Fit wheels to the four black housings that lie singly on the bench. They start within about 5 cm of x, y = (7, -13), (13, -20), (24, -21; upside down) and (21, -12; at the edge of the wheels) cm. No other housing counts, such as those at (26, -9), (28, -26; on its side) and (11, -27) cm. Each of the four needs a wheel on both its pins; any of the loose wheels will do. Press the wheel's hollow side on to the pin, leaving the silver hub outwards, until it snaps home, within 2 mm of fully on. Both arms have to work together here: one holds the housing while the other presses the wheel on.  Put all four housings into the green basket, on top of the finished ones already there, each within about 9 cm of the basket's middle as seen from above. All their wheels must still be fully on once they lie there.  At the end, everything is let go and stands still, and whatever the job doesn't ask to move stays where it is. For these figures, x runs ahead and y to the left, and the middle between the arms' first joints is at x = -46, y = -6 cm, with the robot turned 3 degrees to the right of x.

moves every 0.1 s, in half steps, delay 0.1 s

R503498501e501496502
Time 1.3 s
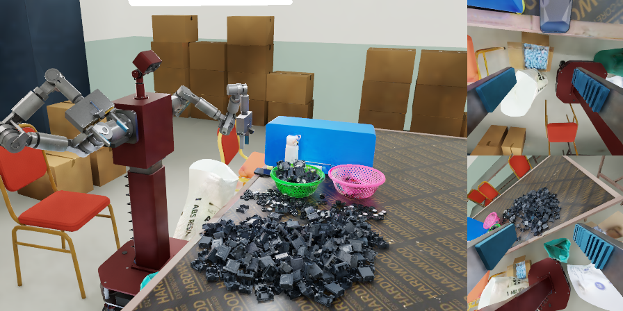C519 R396602594573564476442539429075e301596588 L509674779501600501467501406074e490645814

R510494505e500488506 L496504495
R521490505502500499500e500476513 L496504495
R534486505504502501500e504462518 L497502497
R544482505506502500500e508448523 L497500497
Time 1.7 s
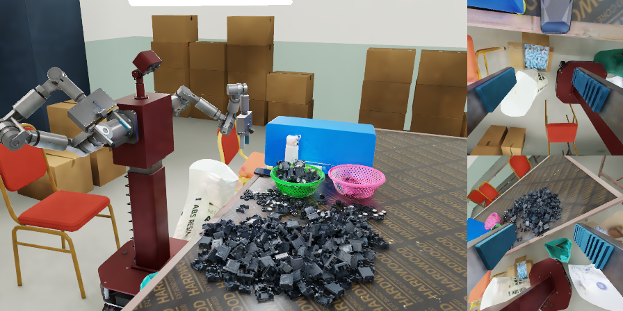C519 R400600594573565476441541430075e302591591 L509674779501600501467501406074e490645814

R554480504506504500500e512440528 L499502496
R565480502504504501500e520428533 L499502496
R577484500504504501500e530422536 L497502497
R588484496502506499500e541416538 L497502497
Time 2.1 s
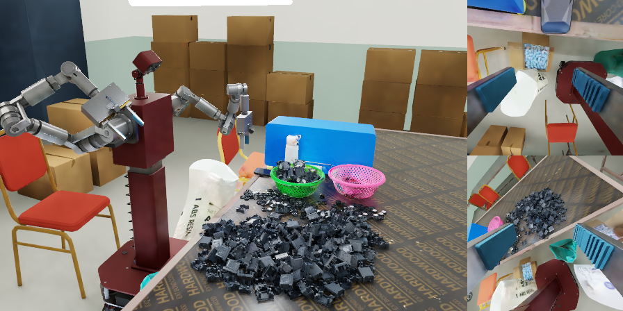C519 R414596594572566477439544434075e307576597 L509674779501600501467501406074e490645814

R597486491500506500500e554412542 L497502497
R604492488499504498500e567414544 L497502497
R614498487497504499500e580416546 L499502496
R618504485493502498500e593422545 L499502496
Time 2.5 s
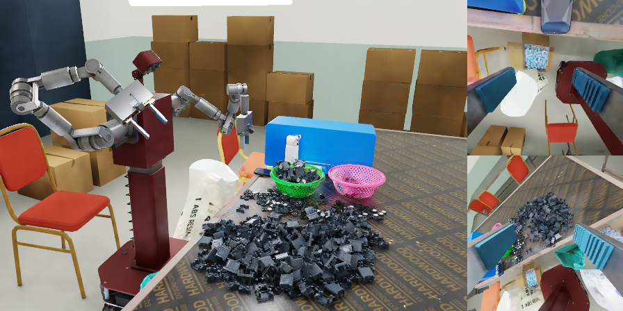C519 R437594591571565474436544437075e321559606 L509674779501600501467501406074e490645814

R623512488490498497500e604430548 L497502497
R624518491490496497500e612442547 L497502497
R627528499487492498500e623452547 L497502497
R629536509484488497500e628466548 L499502496
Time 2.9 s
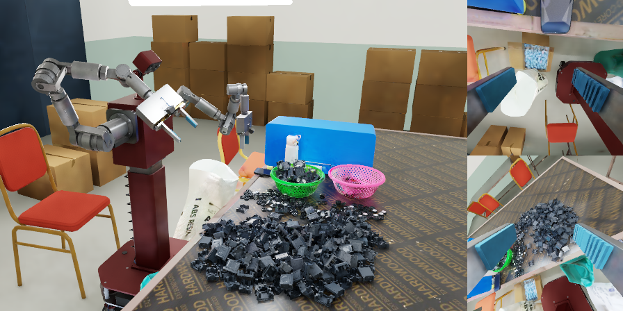C519 R464598589573561471439541432075e345546616 L509674779501600501467501406074e490645814

R628546520484484497500e630480549 L499502496
R625554534486480497500e628494548 L497502497
R617560547487476498500e626508548 L497502497
R607568561487472500500e617518547 L497502497
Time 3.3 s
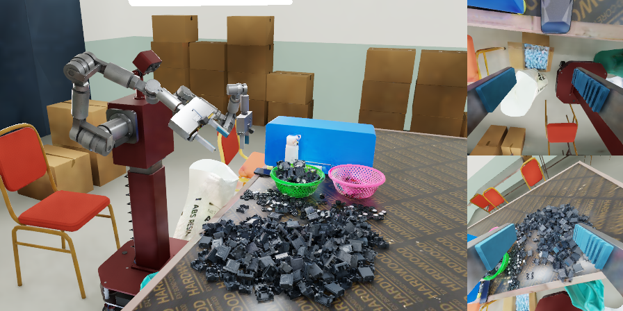C519 R491609595578557475450534420075e372544626 L509674779501600501467501406074e490645814

R597572574489470500500e608528546 L497502497
R585576584491470499500e597536546 L499502496
R571578591494470500500e587540547 L499502496
R559574598494466502500e576542547
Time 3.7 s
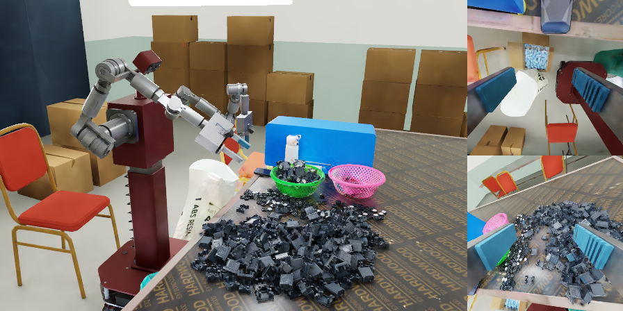C519 R508623609582555487466529411075e391549633 L509674779501600501467501406074e490645814

R545570594496468501500e563542539 L497502497
R532564588500472500500e552540532 L497502497
R523554583503476501500e540534528
R514542567501480502500e530528523
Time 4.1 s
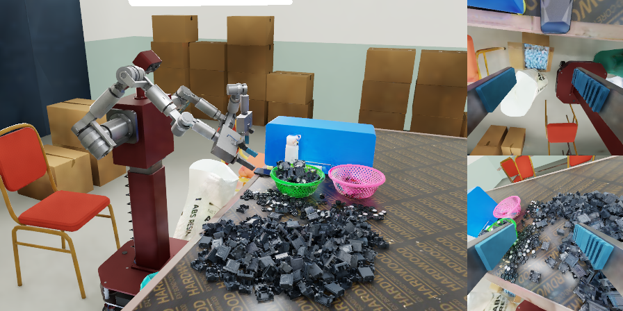C519 R517639630582556506488528405075e405558642 L509674779501600501467501406074e490645814

R508530552500484500500e519520519
R505516530500492500500e510510509
R502504512e501504504
R501496502
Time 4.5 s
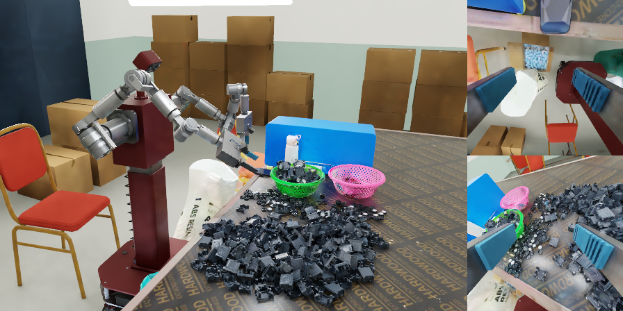C519 R519644637581557512495528404075e409561644 L509674779501600501467501406074e490645814

R501494502
R501496502
R501496502
R501496502
R501496502
R501494502
R501496502
R501496502
R501496502
R501494502
R501494502
R501496502
R503496503e501500502
R510492505501498497500e503502501
R517488507501496496500e508506497
R524486508502496495500e511508496
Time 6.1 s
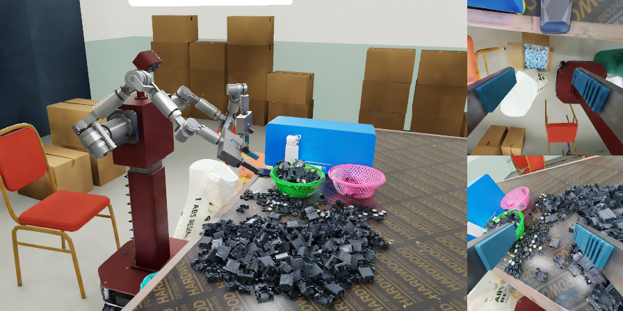C519 R520644637582556513496528404075e410562644 L509674779501600501467501406074e490645814

R532484512502494495500e514512493
R538484516502492493500e518516491
R542484517504492492500e522520490
R545482520504490492500e524524489
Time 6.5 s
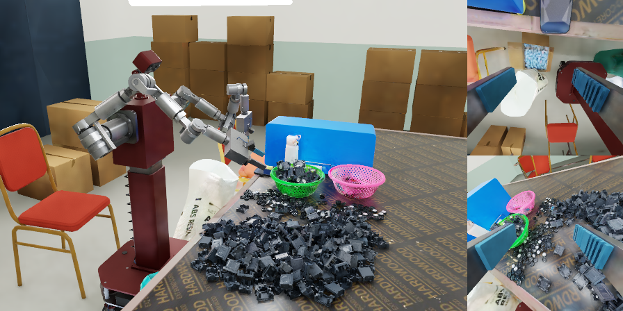C519 R529641641583552518502530405075e414566643 L509674779501600501467501406074e490645814

R549482523502488493500e526528489
R550486527502486493500e528532488
R547488530500484494500e529536487
R544492533500484494500e529538485
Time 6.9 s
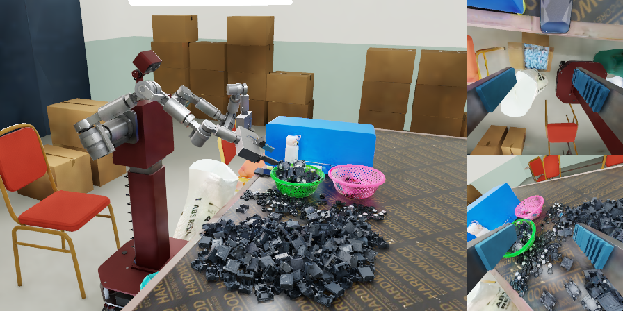C519 R539638647584548527513531406075e420573640 L509674779501600501467501406074e490645814

R543498536501484496500e529542485
R536504536499482498500e529548485
R531512540497480499500e529552485
R526516544496482499500e527552486
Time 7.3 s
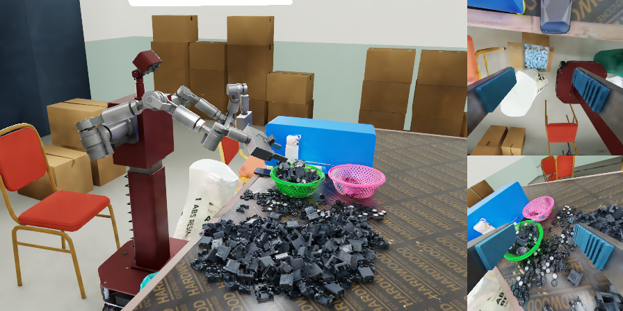C519 R548639654580546538526530408075e426583637 L509674779501600501467501406074e490645814

R518526544494482500500e525556487
R512532545494482502500e523560487
R505540545493482505500e521566486
R499546545489480506500e519568487
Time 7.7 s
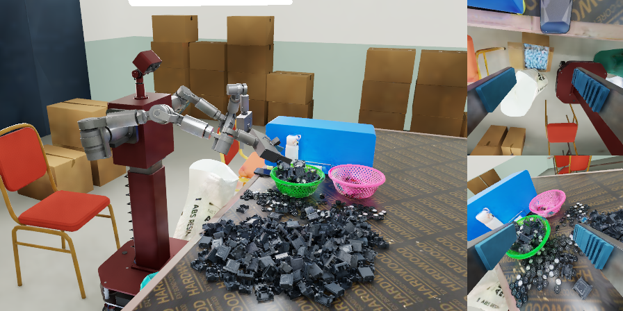C519 R551646664574549546537527411075e431596634 L509674779501600501467501406074e490645814

R490554544490482508500e515570488
R483564540488484509500e512568491
R478566540488486509500e508568493
R472568540486486507500e504568494
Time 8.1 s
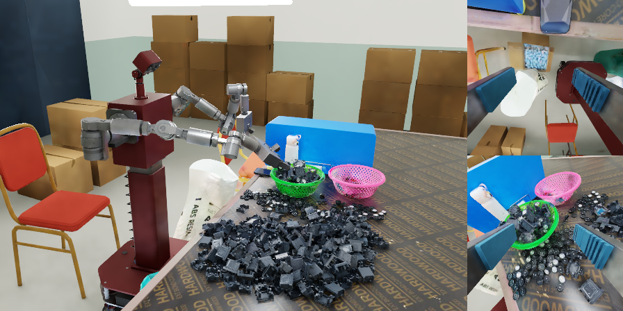C519 R548658672566558549546522414075e434612632 L509674779501600501467501406074e490645814

R469568537484488510500e502568495
R465568532484490508500e499574496
R463566526486492507500e494578494
R460562529485494505500e490568502
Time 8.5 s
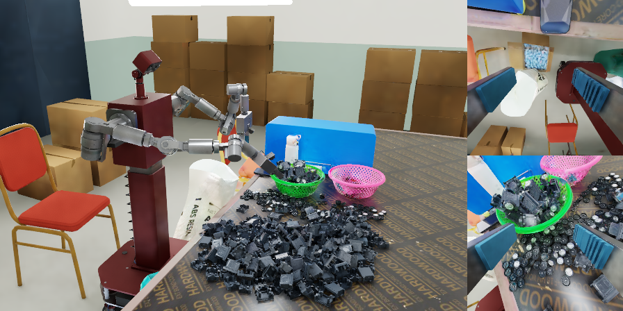C519 R541673679558567547551515415075e433627631 L509674779501600501467501406074e490645814

R458560526487498505500e487566500
R459554521486498503500e484562502
R457548522488498502500e482560504
R458542519490500502500e480556503
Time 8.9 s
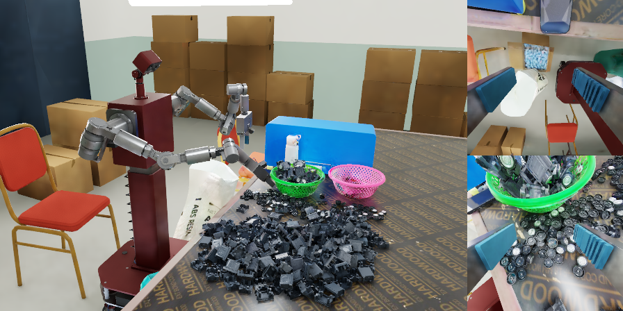C519 R533683684556572541551509415075e431639631 L509674779501600501467501406074e490645814

R459534517491502499500e478554504
R459528517491504499500e476552504
R460524514493506498500e476546504
R462518514494504496500e475544502
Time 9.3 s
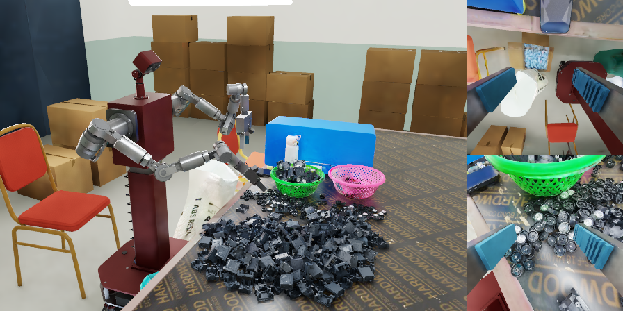C519 R525690687558574535549503413075e426651631 L509674779501600501467501406074e490645814

R467510514496504495500e476538504
R468508512499506496500e479534506
R472504510499506496500e479530506
R475502507499506496500e481526505
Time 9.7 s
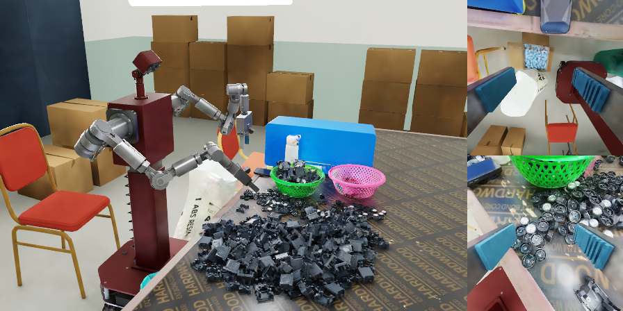C519 R518693690562572531545500410075e421659632 L509674779501600501467501406074e490645814

R477498506501504497500e482522504
R481498505501504497500e486518503
R486498503e490512502
R491498503499502498500e494508502
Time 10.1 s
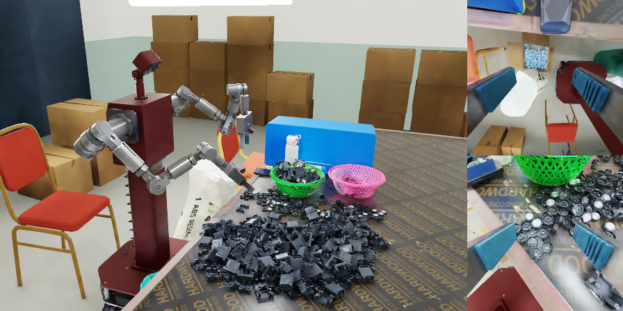C519 R512693692565571529541499409075e417664633 L509674779501600501467501406074e490645814

R494498502e496504501
Re500502500
hold
hold
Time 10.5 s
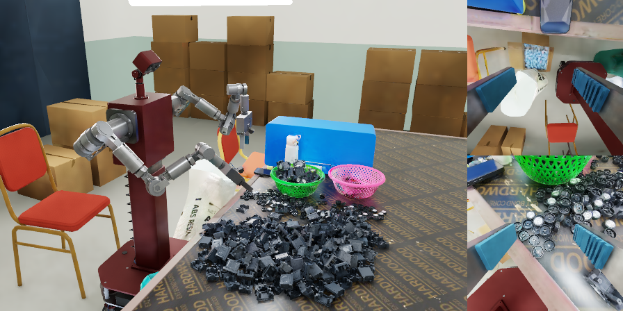C519 R512693692565570528540499408075e416665633 L509674779501600501467501406074e490645814

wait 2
R499504498500498500464
R501508497500496500464
R502518493500492500486
R501524491500488500500
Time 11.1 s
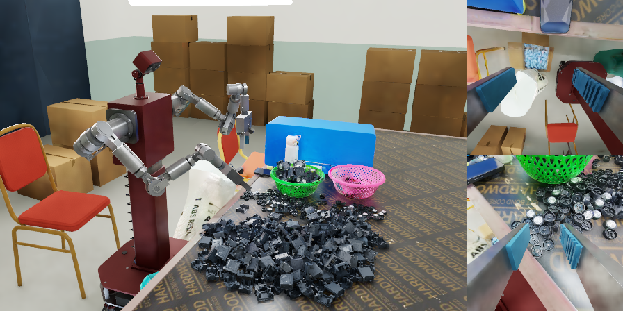C519 R512694691565570529543499410039e416665632 L509674779501600501467501406074e490645814

R501520491501492502500e501496472
R502512495502494499500e503494478
R501504497
hold
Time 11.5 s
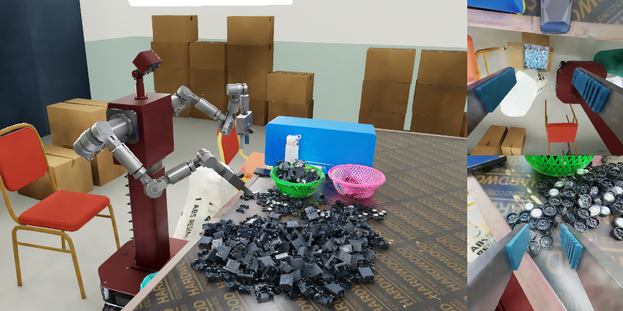C519 R512698690563570534548500412039e415666628 L509674779501600501467501406074e490645814

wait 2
R500502500
R500504500
R502510499
R502512499
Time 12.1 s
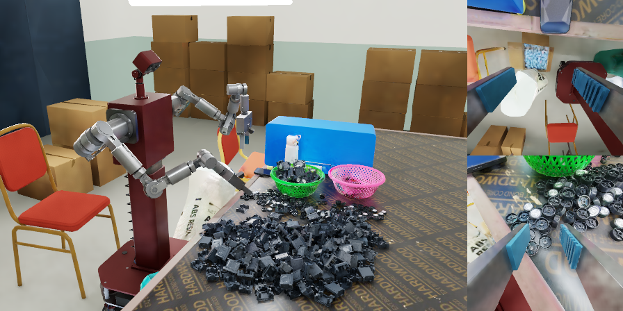C519 R512699690563570534548499412039e415666627 L509674779501600501467501406074e490645814

R500516500
R500520500
R500516500
R500510500e504494494
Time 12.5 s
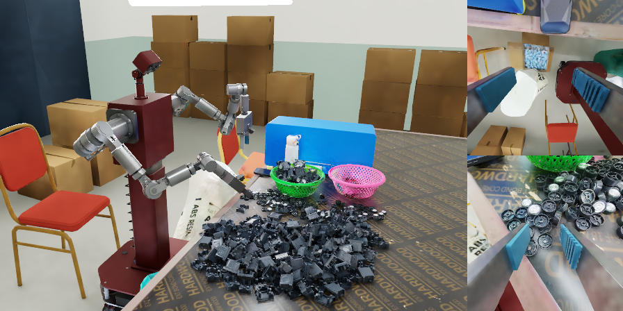C519 R512702690563570534548500412039e415667627 L509674779501600501467501406074e490645814

R500504500498500501462e506492494
R502500499498500501462
R502500499500500500486
hold
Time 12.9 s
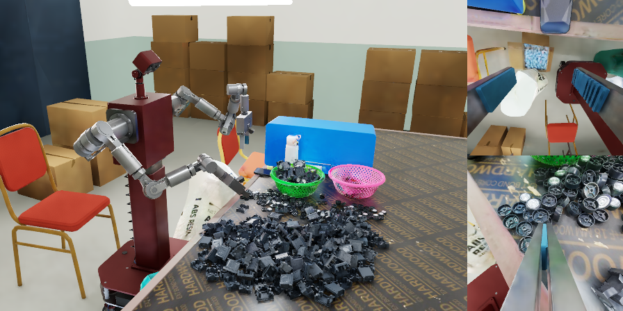C519 R512704689562571533548499412000e415666626 L509674779501600501467501406074e490645814

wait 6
R500500500500500500538
R498500501500500500538
R500500500500500500520
hold
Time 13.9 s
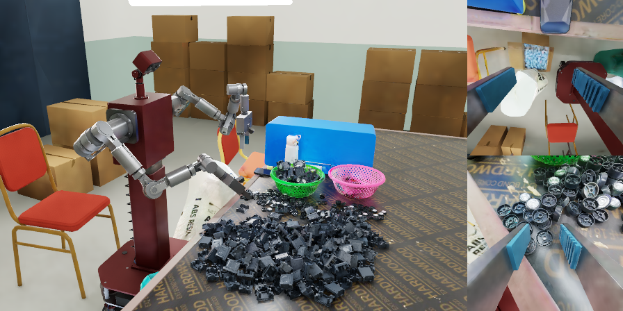C519 R512704689562571533548499412038e415666626 L509674779501600501467501406074e490645814

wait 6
R500492500
R500486500
R500480500
R500474500
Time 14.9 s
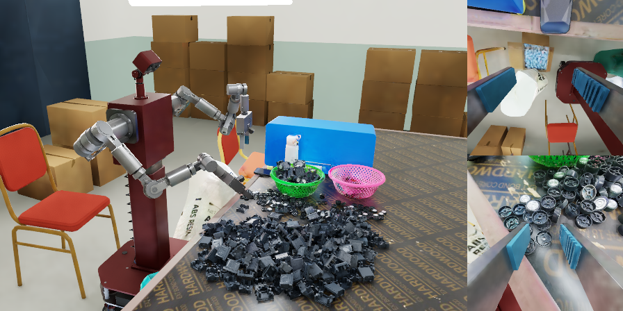C519 R512702689562571533548499412038e415666626 L509674779501600501467501406074e490645814

R500482500
R498492501
hold
hold
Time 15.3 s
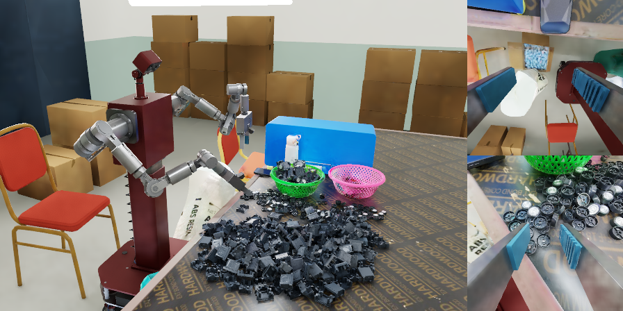C519 R512699689562571533548499412038e416665626 L509674779501600501467501406074e490645814

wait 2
R500502500
hold
R501506502
R501510502
R501514502
R501518502
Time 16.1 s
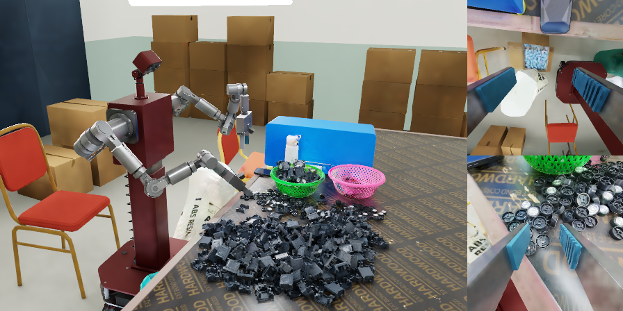C519 R512700689563571533548499412038e416665626 L509674779501600501467501406074e490645814

R500516500
R500510500
R500504500500500500462
R500502500500500500462
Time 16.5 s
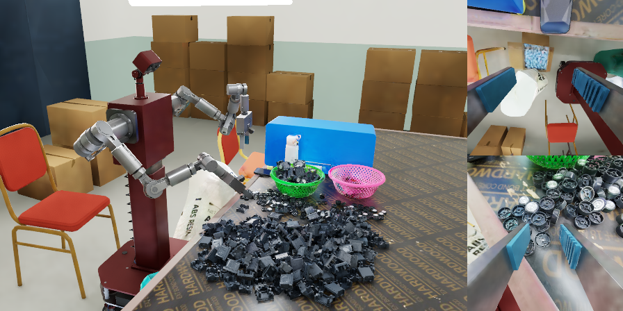C519 R512702689563571533548499412014e415666626 L509674779501600501467501406074e490645814

R500500500500500500486
hold
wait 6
R500492500500502500533
R500484500500502500533
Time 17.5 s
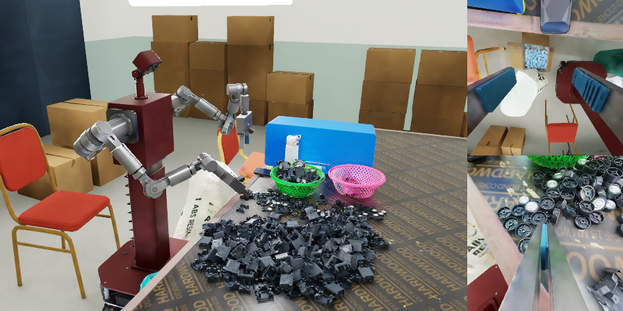C519 R512702689563571533547499412016e415666627 L509674779501600501467501406074e490645814

R491472505500516500517
R482466509501530502500
R475480513500538500500
R472490516499544498500
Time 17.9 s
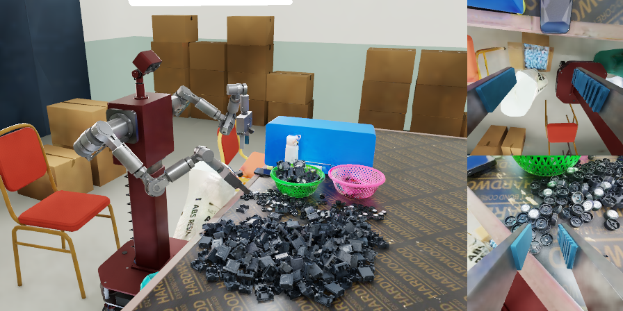C519 R509697690568571520528500404033e415666632 L509674779501600501467501406074e490645814

R481510511497528499500e497500533
R493522505497512499500e503498501
R497522499
R500516500
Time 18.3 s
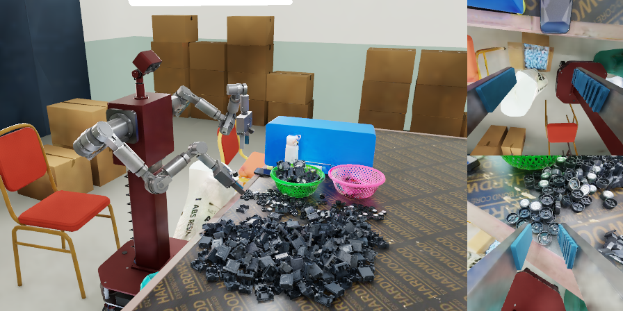C519 R506700693570571510515499401033e414667638 L509674779501600501467501406074e490645814

R500508500
hold
hold
hold
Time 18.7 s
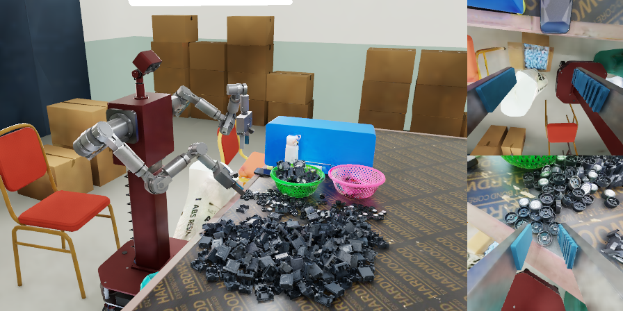C519 R506700693570571510515499401033e414667638 L509674779501600501467501406074e490645814

R500502500
R500504500
R498510501
R498516501
R499520498e503498484
R499522498e505496483
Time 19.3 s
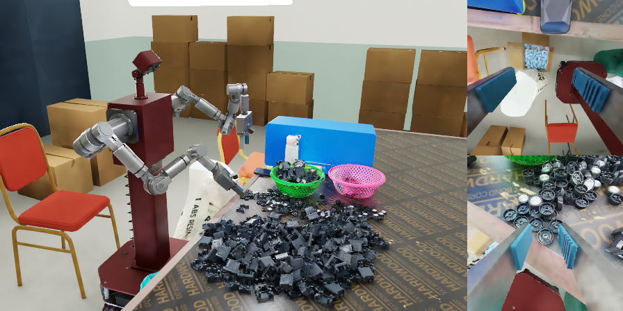C519 R506703693570571510515499401033e414668638 L509674779501600501467501406074e490645814

R504512499
R504506501
R505504502
R505502502
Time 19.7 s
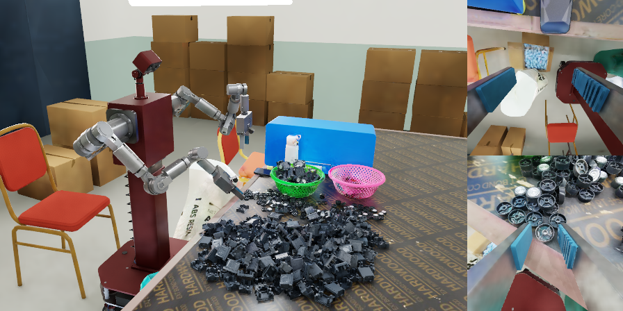C519 R506706693570571510515499401033e414667636 L509674779501600501467501406074e490645814

R504500501502500499467
R502500499500500500467e505494492
R499500498500500500478e505494492
R500498500500500500478
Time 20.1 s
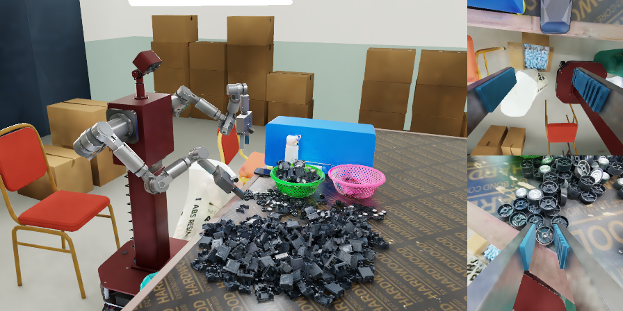C519 R507706693570570510515499401023e415667636 L509674779501600501467501406074e490645814

R500500500500500500478
hold
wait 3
R500490500 L502500482491502499462
R500480500 L502502463484506497462
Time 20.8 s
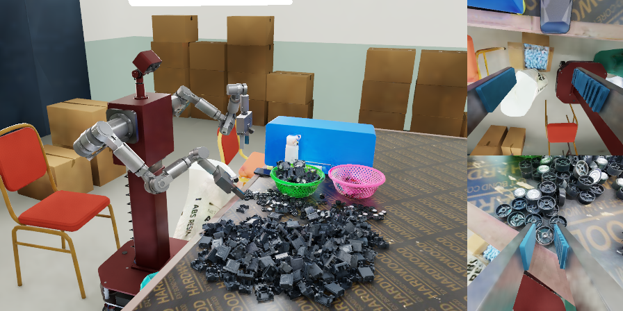C519 R506706693570571510515500401023e415666635 L509674777501600498466499406052e489646815

R501464497508502499490 L502504429468512494485e493508522
R503454497515506501490 L504506399455516493500e485522523
R505460492539514503490 L504508388450516490500
R507466491561522504490e480522456 L504508382447516489500
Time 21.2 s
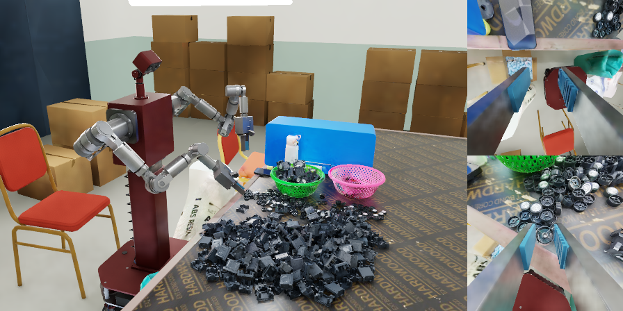C519 R508696693571568518510516402023e414667633 L510675758505595468455474415037e486652816

R508476487572526510490e472530457 L503506380445518490500
R508480487576524515490 L503506380445518490500
R509480484578522521490 L504506382447516489500
R509478484578522523490 L503508380447516489500
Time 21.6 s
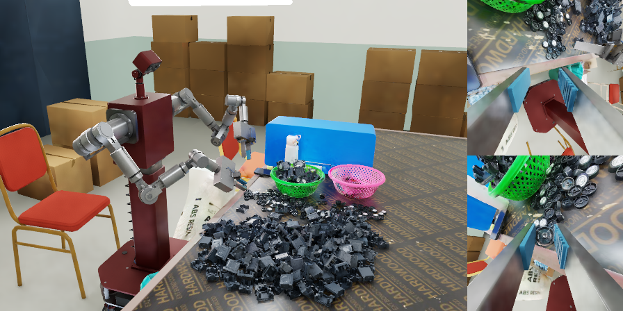C519 R509691690569559542489566426023e409672626 L511676731505574432440448439037e476666812

R507476489578520527490 L502506382447514487500
R508480487577516532490 L502506380445514488500
R510478486575512537490 L502508389452512490500
R508476487572510540490 L501506396456510490500
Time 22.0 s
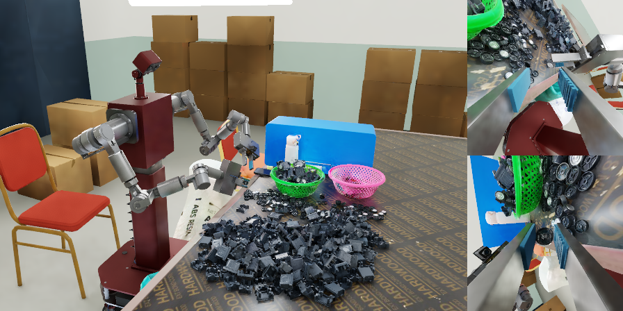C519 R511687687563544564462589475023e405676625 L512678706502542409429437469037e465678803

R509474488569506543490 L500510417470508494500
R509478488565504545490 L500508436485504499500
R505480492546502532490 L501504461493502498500
R504486494528500520490 L498502477
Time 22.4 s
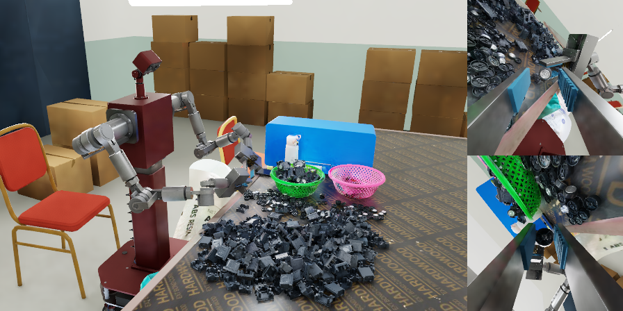C519 R512684684554530578436575516023e408674626 L512680692499528404426436482037e461681795

R503492497513500508490 L498502490
R500498500
hold
hold
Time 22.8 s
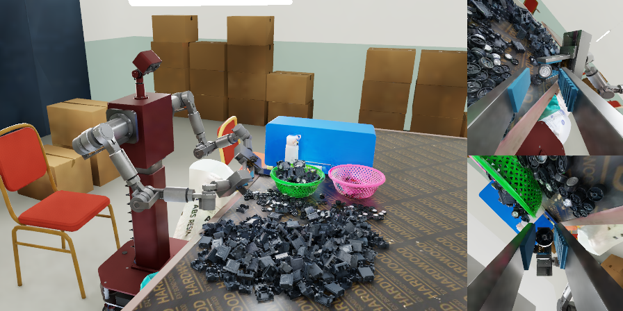C519 R513683683553528580433571520023e409673626 L512680691499527404426436483037e460681793

hold
L499502496
L497504492
L497504486
L499506479
L498506477
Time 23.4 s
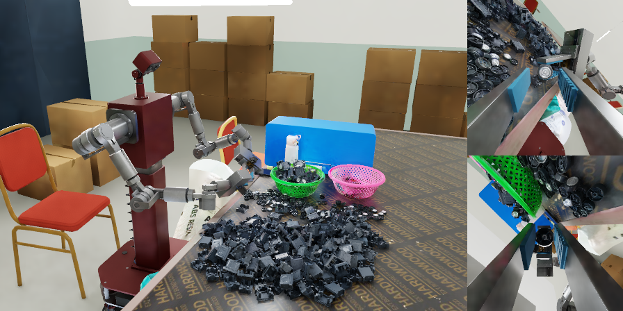C519 R513683683553528580433571520023e409673626 L511681688499527404426436482037e460681792

L499506479
L499504485
L499502492
L501502496
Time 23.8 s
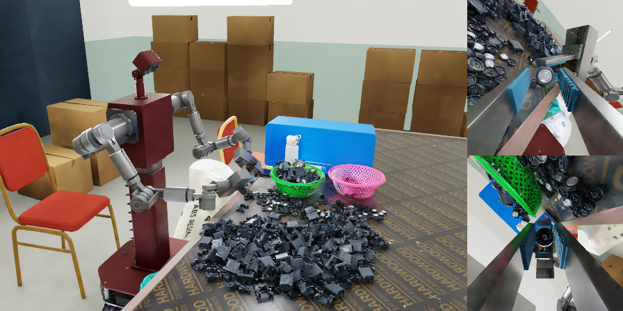C519 R513683683553528580433571520023e409673626 L511682685499527404426436483037e460680790

hold
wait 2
L499500498
L498500494
L499500496500500500464
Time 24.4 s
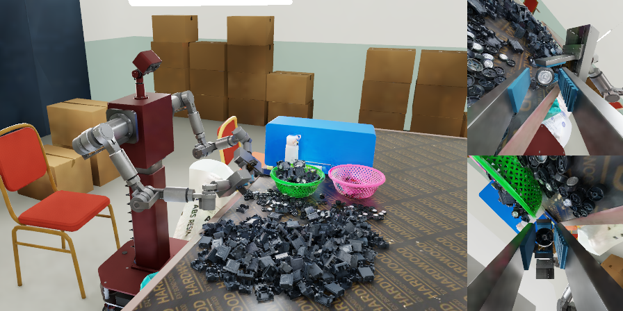C519 R513683683553528580433571520023e409673626 L511682684499527404425436483037e460680789

L500500500500500500464
L500500500501500502478
L500500500501500502478
L500500500500498500478
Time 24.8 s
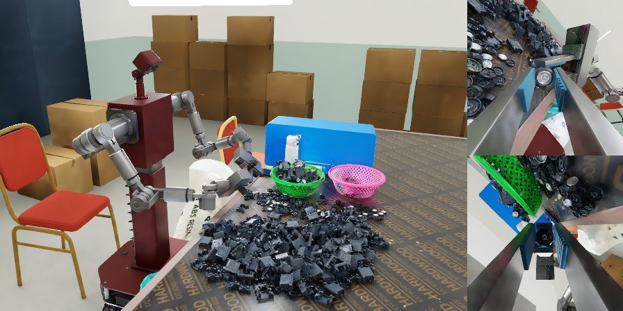C519 R513683683553528580433571520023e409673626 L511682684499527404426436483023e460680789

hold
hold
R500500500500500500514
R500500500500500500514
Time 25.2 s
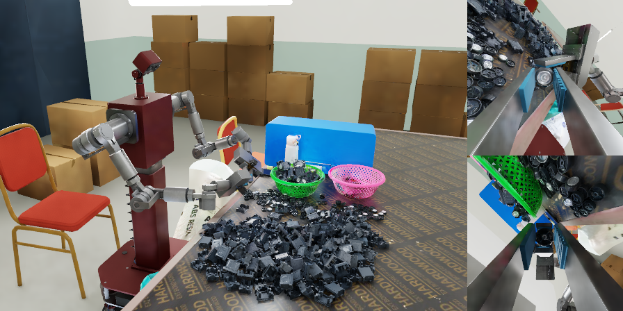C519 R513683683553527580433571520026e409673626 L511682684500527404425436482023e460680789

R500500500500500500510
hold
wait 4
R499502492 L501498508
R501504485 L501496515
